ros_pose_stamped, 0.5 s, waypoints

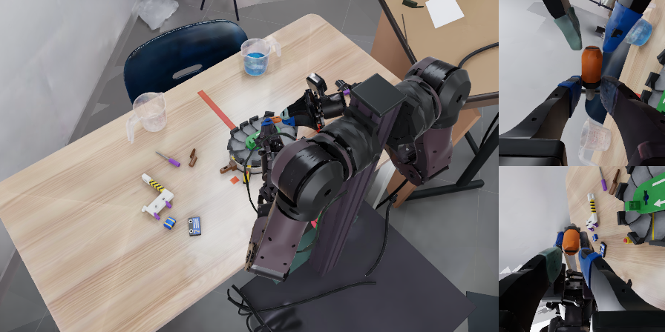R 264 -27 198, 53 79 -33, -12 -31 -94, 15. L 281 4 185, 84 -54 7, -12 -31 -94, 17. Camera -261 462 1105, 43 -31 -85, -59 -81 0
right_pose: {position: {x: 0.2641, y: -0.0267, z: 0.1976}, orientation: {x: -0.788, y: 0.209, z: -0.188, w: 0.548}}
right_gripper: {position: 0.0152}
left_pose: {position: {x: 0.2810, y: 0.0043, z: 0.1852}, orientation: {x: -0.423, y: 0.536, z: -0.690, w: 0.240}}
left_gripper: {position: 0.0172}

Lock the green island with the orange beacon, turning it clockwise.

right_pose: {position: {x: 0.2654, y: -0.0269, z: 0.1974}, orientation: {x: -0.787, y: 0.211, z: -0.189, w: 0.548}}
right_gripper: {position: 0.0000}
left_pose: {position: {x: 0.2812, y: 0.0033, z: 0.1853}, orientation: {x: -0.421, y: 0.537, z: -0.691, w: 0.239}}
left_gripper: {position: 0.0279}
